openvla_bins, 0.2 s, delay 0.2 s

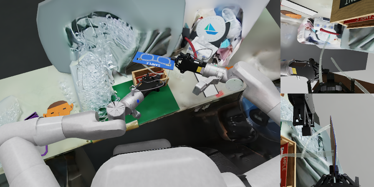R 144 -147 671, -91 -35 24, 7 -68 -73, 2. L 77 -69 666, 62 -56 55, -78 -49 38, 0. Camera 844, 0 -37 -93

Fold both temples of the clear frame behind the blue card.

128 128 128 128 128 128 0 137 131 128 128 128 128 0
